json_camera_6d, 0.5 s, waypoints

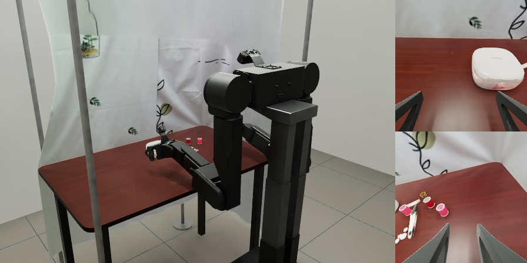R 119 3 1807, -64 9 76, 77 3 64, 35. L -188 85 1578, -60 7 80, 77 -22 60, 97. Camera 699, 0 -94 -34
{"right": {"position": [0.119, 0.003, 1.807], "rotation": [-0.035, -0.995, 0.092, 0.769, 0.032, 0.638], "gripper": 0.035}, "left": {"position": [-0.188, 0.085, 1.578], "rotation": [-0.216, -0.973, -0.080, 0.768, -0.220, 0.601], "gripper": 0.097}}

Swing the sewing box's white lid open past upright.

{"right": {"position": [0.028, 0.009, 1.790], "rotation": [-0.243, -0.970, -0.028, 0.639, -0.182, 0.747], "gripper": 0.000}, "left": {"position": [-0.151, 0.081, 1.671], "rotation": [-0.227, -0.973, -0.037, 0.794, -0.207, 0.572], "gripper": 0.097}}
